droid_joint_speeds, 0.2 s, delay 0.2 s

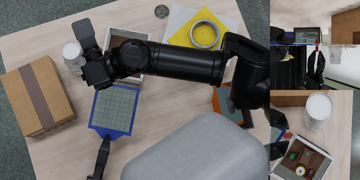R joints -49 -6 72 -75 -118 29 -78, 406 76 126, 18 2 -98, 6 -100 -1, 29. L joints 24 33 -44 -77 108 -11 -57, 220 115 87, 85 -53 0, 0 0 100, 3. Camera 157 50 1233, 15 -5 -99, -31 -95 0

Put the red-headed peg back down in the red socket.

[-0.01, 0.01, 0.05, 0.04, -0.01, -0.05, 0.02, 1.00, 0.00, 0.00, 0.00, 0.00, 0.00, 0.00, 0.00, 1.00]
